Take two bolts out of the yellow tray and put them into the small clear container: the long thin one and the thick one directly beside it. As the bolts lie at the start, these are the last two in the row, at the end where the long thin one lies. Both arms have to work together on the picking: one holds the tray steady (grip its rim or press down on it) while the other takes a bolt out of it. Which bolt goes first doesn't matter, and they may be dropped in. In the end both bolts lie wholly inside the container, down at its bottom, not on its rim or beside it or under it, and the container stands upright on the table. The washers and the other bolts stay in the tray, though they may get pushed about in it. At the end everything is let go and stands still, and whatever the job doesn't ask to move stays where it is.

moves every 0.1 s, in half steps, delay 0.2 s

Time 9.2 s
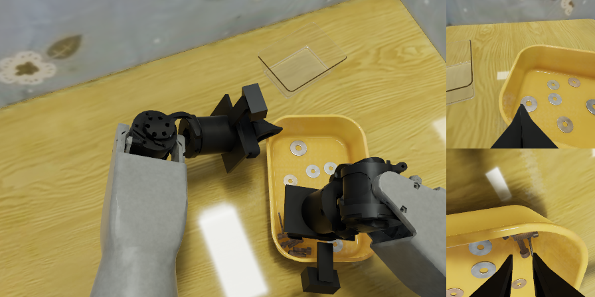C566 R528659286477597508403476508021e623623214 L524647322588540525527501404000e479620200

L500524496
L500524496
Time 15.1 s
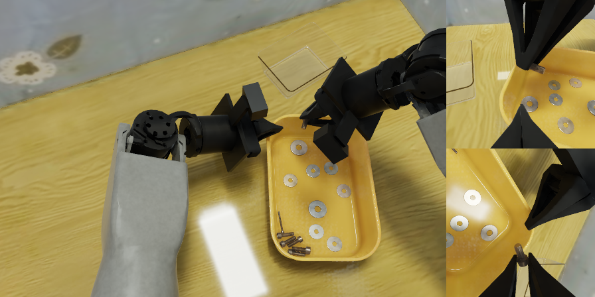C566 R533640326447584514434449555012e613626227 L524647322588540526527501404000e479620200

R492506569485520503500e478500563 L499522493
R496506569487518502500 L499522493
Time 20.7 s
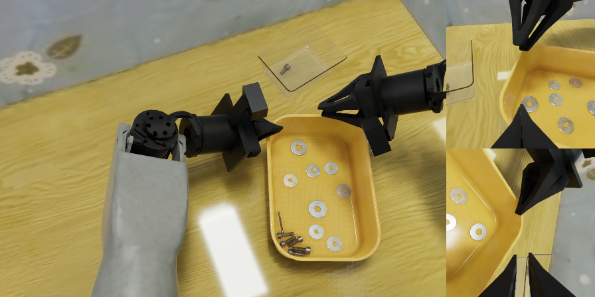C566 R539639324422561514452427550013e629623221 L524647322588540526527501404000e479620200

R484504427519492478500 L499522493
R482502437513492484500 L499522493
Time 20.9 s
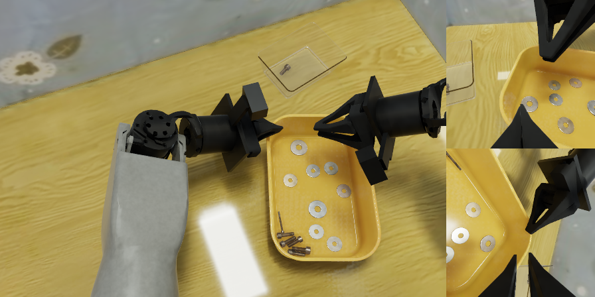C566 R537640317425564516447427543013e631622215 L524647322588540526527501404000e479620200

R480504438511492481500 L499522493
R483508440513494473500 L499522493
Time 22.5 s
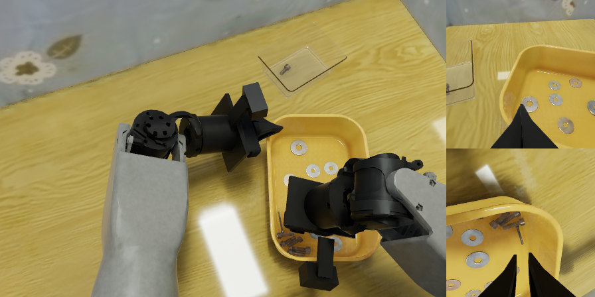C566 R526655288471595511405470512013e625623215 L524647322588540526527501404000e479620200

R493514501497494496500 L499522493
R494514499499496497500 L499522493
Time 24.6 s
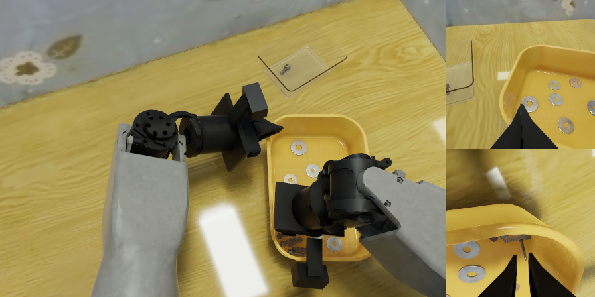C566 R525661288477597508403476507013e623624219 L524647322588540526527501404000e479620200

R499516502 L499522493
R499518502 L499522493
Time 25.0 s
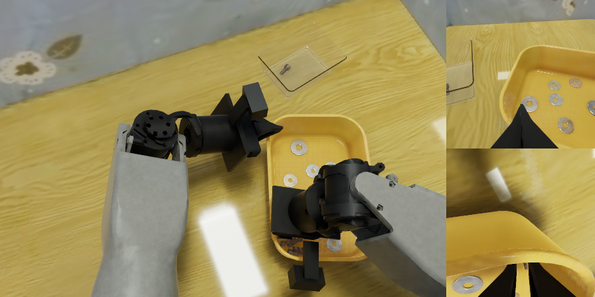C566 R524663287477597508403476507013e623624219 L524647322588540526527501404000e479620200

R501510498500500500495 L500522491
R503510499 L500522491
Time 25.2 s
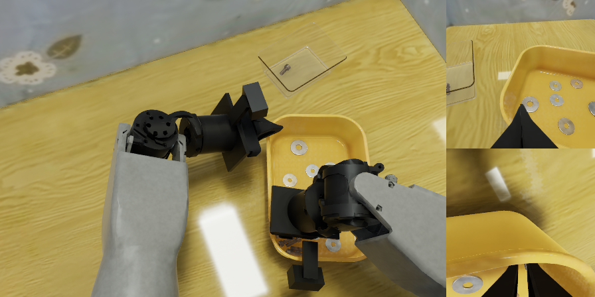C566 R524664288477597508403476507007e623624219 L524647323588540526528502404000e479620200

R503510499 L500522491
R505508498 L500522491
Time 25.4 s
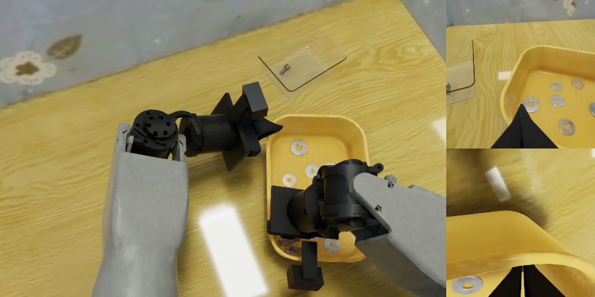C566 R524664288476597508403476507002e623624219 L524647323588540526528502404000e479620200

R504508497 L500522491
R505490498 L500522491
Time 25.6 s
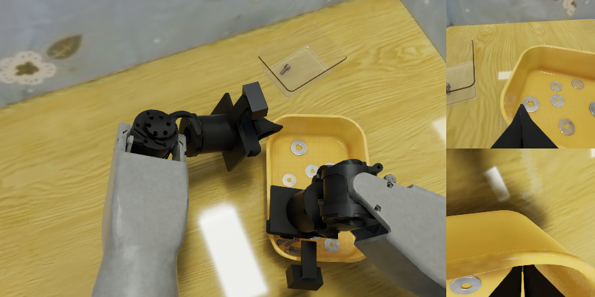C566 R523664288476597509403475506002e623624219 L524647323588540526528502404000e479620200

R507474499 L500520491
R512444502498508512500 L500520491
R510420503496514528500 L500522491
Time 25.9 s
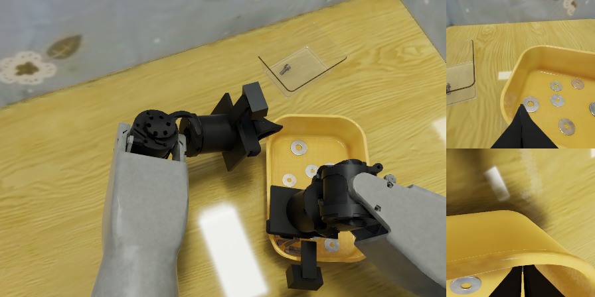C566 R524663288478597508403477506002e623624219 L524647323588540526528502404000e479620200

R514416512497518530500 L500522491
R511422513497516530500 L500522491
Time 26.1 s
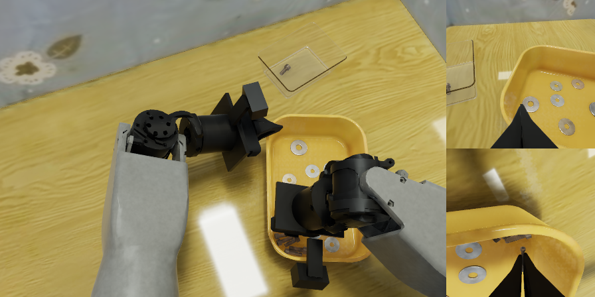C566 R525658288472596508405471510002e624624218 L524647323588540526528502404000e479620200

R507442513499510522500 L500522491
R506460510499506513500 L500520491
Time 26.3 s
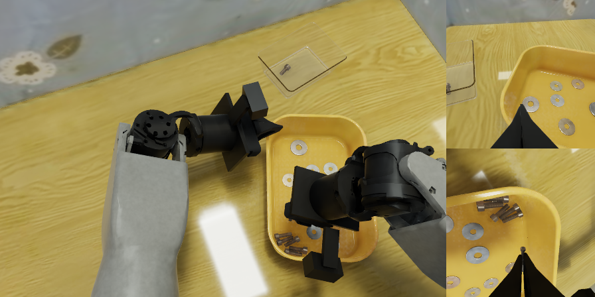C566 R527650290463592509409462516002e626623215 L524647323588540526528502404000e479620200

R499480502501504507500 L500520491
R498490499 L500522491
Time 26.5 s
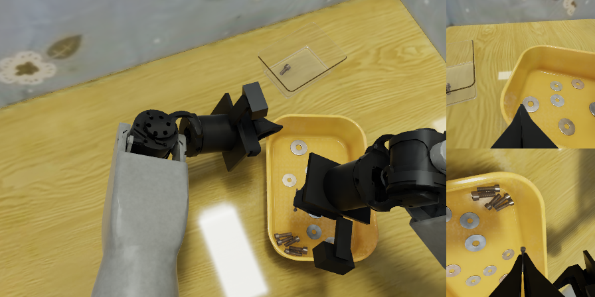C566 R528645292457590510412456519002e627622214 L524647323588540526528502404000e479620200

R501494498 L500522491
R500492500 L500522491
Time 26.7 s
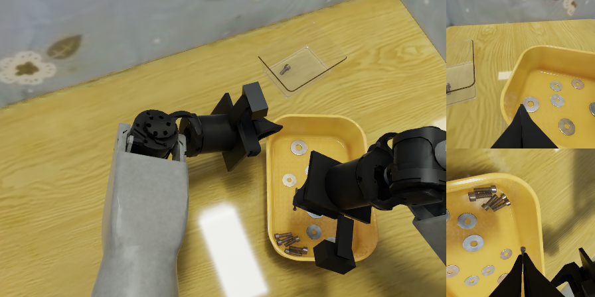C566 R527645291456589510413454520002e627622214 L524647323588540526528502404000e479620200

R498490499 L500520491
R500494500 L500520491
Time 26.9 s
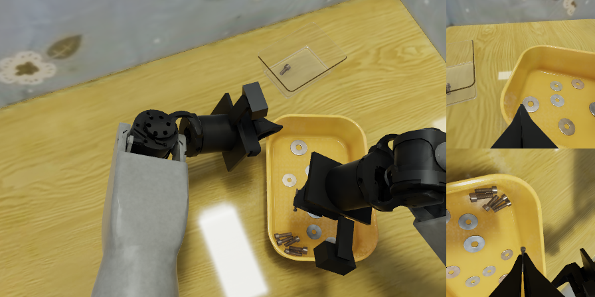C566 R527645291455589510413454520002e627622213 L524647323588540526528502404000e479620200

L500522491
L500522491
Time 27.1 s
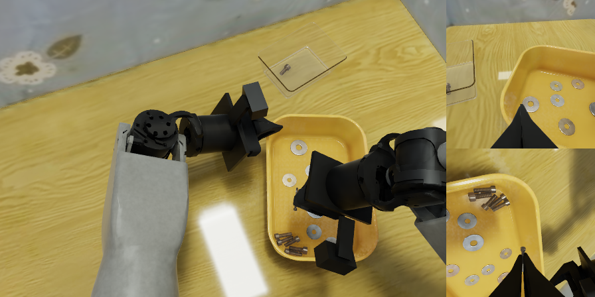C566 R527644291455589510413454520002e627622213 L524647323588540526528502404000e479620200

L500522491
L500520491
L500522491
L500522491
L500520491
R504494530500508504500 L500522491
R508488559500518509500 L500522491
R509486574499522511500 L500520491
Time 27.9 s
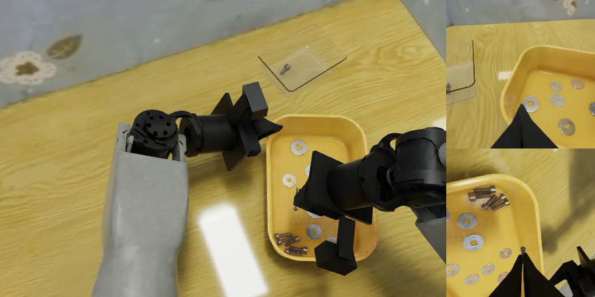C566 R528643293455588511414453521002e627622213 L524647323588540526528502404000e479620200

R503488573497522510500 L500522491
R501490572495522509500 L500522491
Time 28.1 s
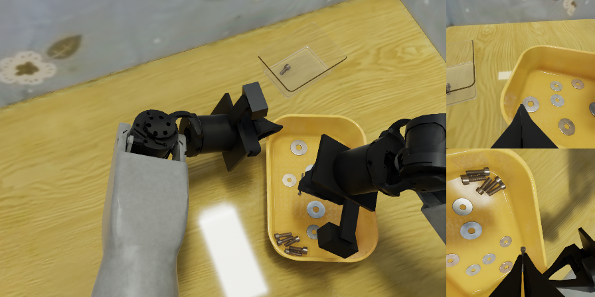C566 R530642299453587514417451527002e626623214 L524647323588540526528502404000e479620200

R501490572495520509500 L500522491
R500492573492520510500 L500520491
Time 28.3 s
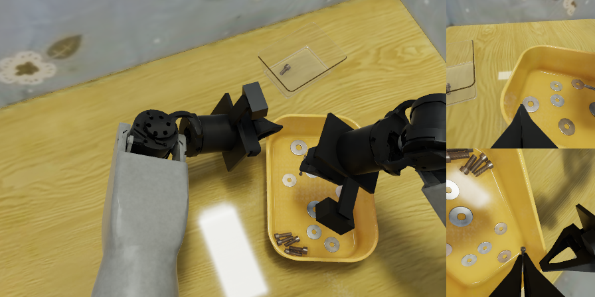C566 R531641306452586517421449534002e623624216 L524647323588540526528502404000e479620200

R500494573491520509500 L500520491
R498496572491520509500 L500522491
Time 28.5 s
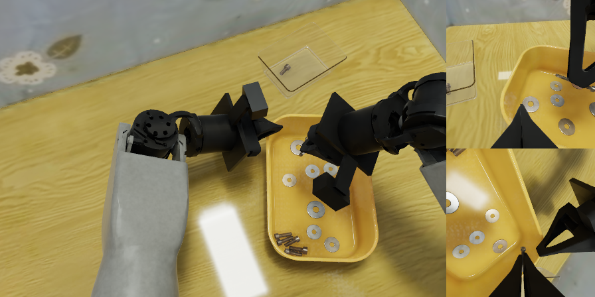C566 R531640313450585519426447541002e619625219 L524647323588540526528502404000e479620200

R498498572489520508500 L500522491
R500502573485520506500 L500522491
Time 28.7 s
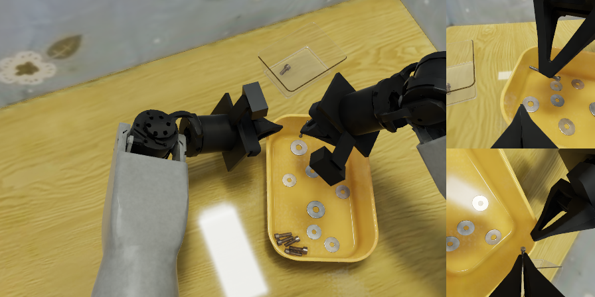C566 R532640320449584520431447548002e616626222 L524647323588540526528502404000e479620200

R500500573485518506500 L500520491
R499500575487518507500 L500522491
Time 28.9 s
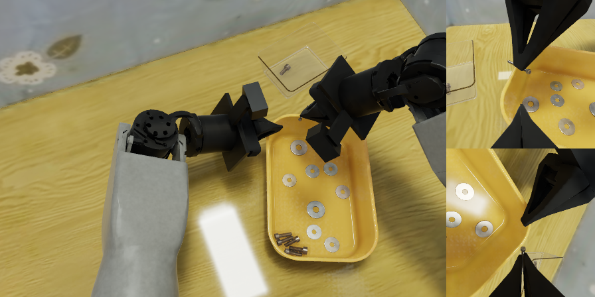C566 R533641327449584520436448556002e612626226 L524647323588540526528502404000e479620200

R502502574485518506500e481500567 L500522491
R503506573484516505500e488498571 L500520491
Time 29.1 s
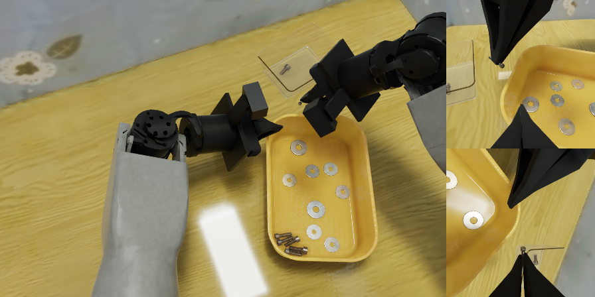C566 R534641336449584519442450564002e607627233 L524647323588540526528502404000e479620200

R511506575485516503500 L500522491
R516506578485516503500 L500522491
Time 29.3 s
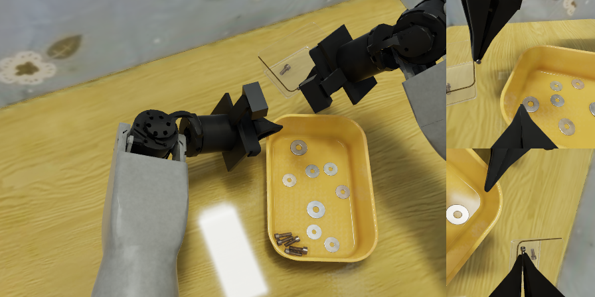C566 R533642341448584518447452570002e605627237 L524647323588540526528502404000e479620200

R510506568485514503500 L500520491
R502502545490508501500e504492550 L500522491
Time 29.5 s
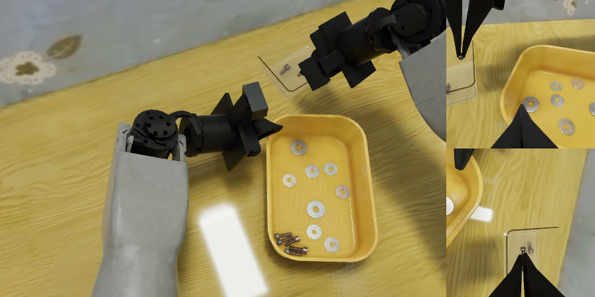C566 R535643348448584516451456575002e603626243 L524647323588540526528502404000e479620200

R503500536492506502500e514492545 L500522491
R512504536493506501500 L500520491
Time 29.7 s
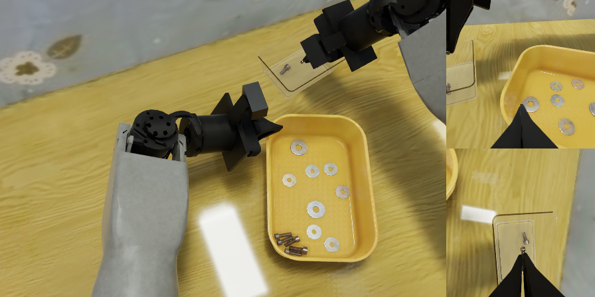C566 R536644355448584514456460581002e602625250 L524647323588540526528502404000e479620200

R517508539492508498500 L500522491
R508502532494504499500 L500522491
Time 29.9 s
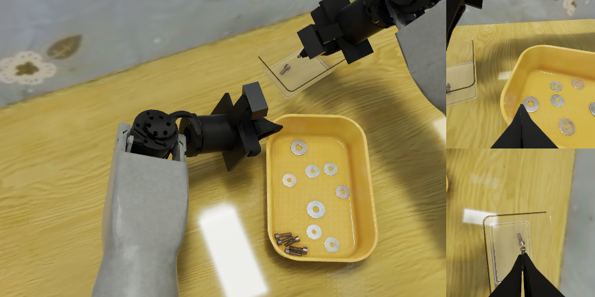C566 R537644358448584512458462582002e602625253 L524647323588540526528502404000e479620200

R504498525496502500500e518492533 L500520491
R504500518496502503500e526494528 L500520491
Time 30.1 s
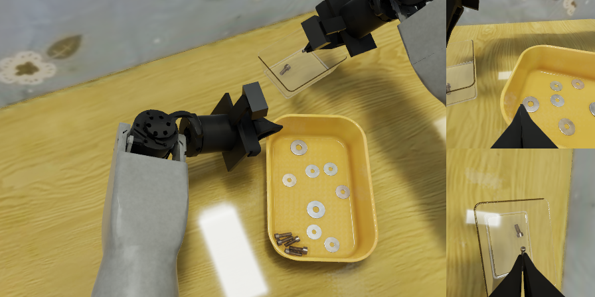C566 R538645361449585512460464584002e602624256 L524647323588540526528502404000e479620200

R512504520498504499500 L500522491
R512504520497504498500 L500522491
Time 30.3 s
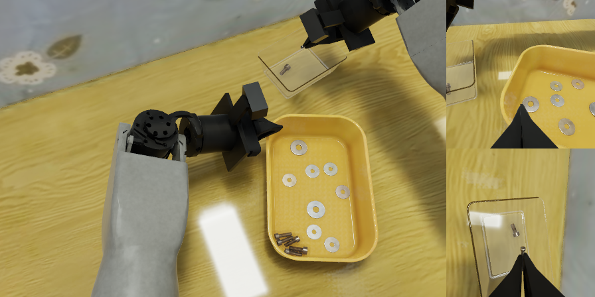C566 R538645362448585510460466585002e604623258 L524647323588540526528502404000e479620200

R504500518 L500522491
R501498519497502501500e519492524 L500520491
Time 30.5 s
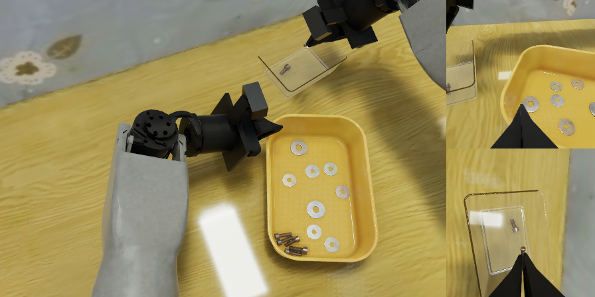C566 R540646364449585510462467586002e605623260 L524647323588540526528502404000e479620200

R501498510e520494518 L500522491
R507500508 L500522491
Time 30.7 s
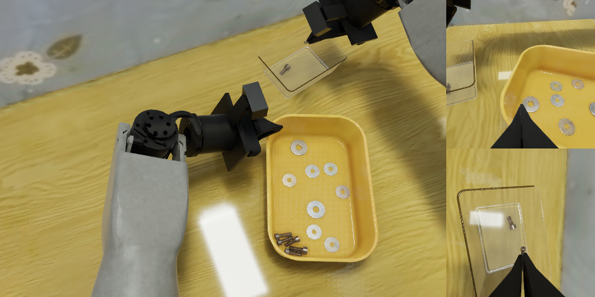C566 R539646365449585510462467587002e605623261 L524647323588540526528502404000e479620200

R506498506 L500522491
L500520491
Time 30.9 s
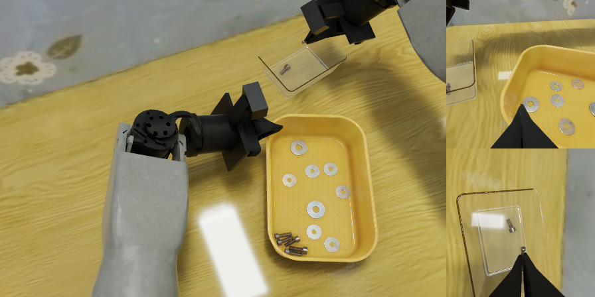C566 R539645365448585509462468587002e607622263 L524647323588540526528502404000e479620200

L500520491
L500522491
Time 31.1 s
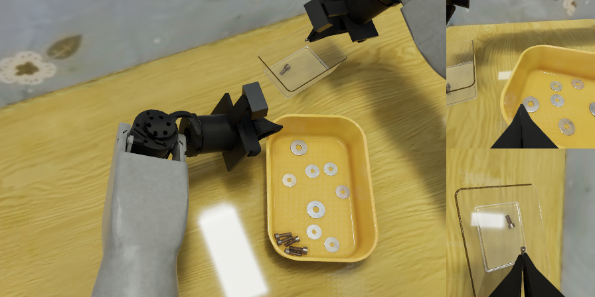C566 R540645366449585509463468587002e607622263 L524647323588540526528502404000e479620200

L500522491
L500522491
L500522491
L500522491
L500520491
L500520491
L500522491
R493520517 L500522491
R487540532 L500522491
R491542525 L500522491
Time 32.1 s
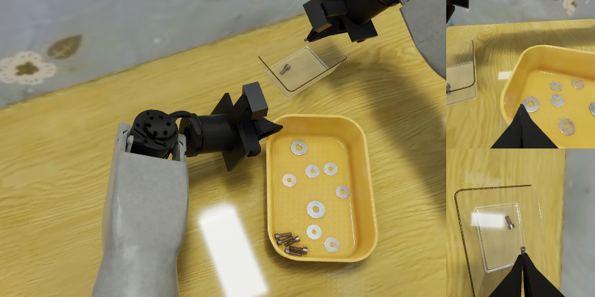C566 R540646366448585509462468587002e607622263 L524647323588540526528502404000e479620200

R498532508 L500522491
R500516500500500500515 L500520491
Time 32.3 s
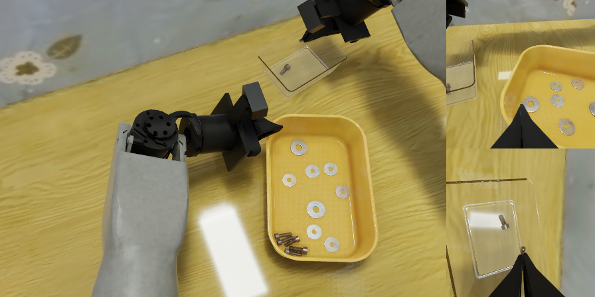C566 R539650369448585509463468587002e606621265 L524647323588540526528502404000e479620200

R501508498500500500515e511500501 L500520491
R501506498500500500510e511500501 L500522491
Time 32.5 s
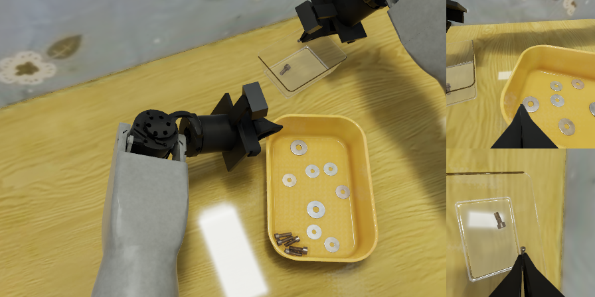C566 R538652371448585509463468587004e605621266 L524647323588540526528502404000e479620200

R502504497 L500522491
R507504499 L500522491
